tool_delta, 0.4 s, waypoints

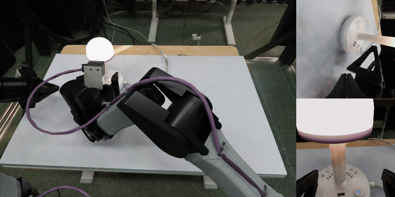R -155 467 494, 13 9 99, 99 -2 -13, 76. L -294 452 427, 59 59 55, 44 -81 40, 0. Camera 565, -2 77 64, 100 3 0

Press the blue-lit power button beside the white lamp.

R519650469545484493501 L456549602501550471500
